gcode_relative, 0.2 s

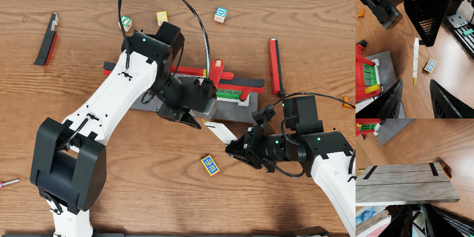R 220 -98 133, 11 72 -69, -33 -62 -71, 16. L 288 -23 169, -30 -64 -71, -89 45 -2, 41. Camera 31 37 885, 33 -1 -94, 1 -100 1

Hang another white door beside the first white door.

T1 G91 G1 X0.0 Y0.0 Z0.0 A0.0 B0.0 C0.0 S0.9
T2 G91 G1 X-2.3 Y-4.0 Z-3.2 A-0.1 B-0.1 C-0.6 S41.6
